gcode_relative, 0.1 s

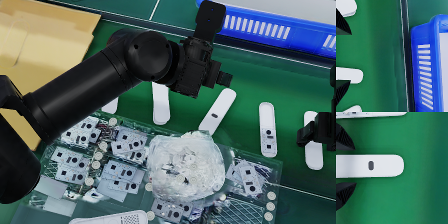R 609 -201 -1, 22 2 -97, 12 -99 1, 54. L 665 82 89, 58 -8 -81, -11 -99 2, 73. Camera 145 22 762, 50 15 -85, 29 -96 0

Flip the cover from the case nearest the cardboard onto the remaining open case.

T1 G91 G1 X0.0 Y0.0 Z0.0 A0.0 B0.0 C0.0 S55.5
T2 G91 G1 X-0.3 Y11.4 Z-3.0 A-0.1 B-0.4 C3.7 S73.8
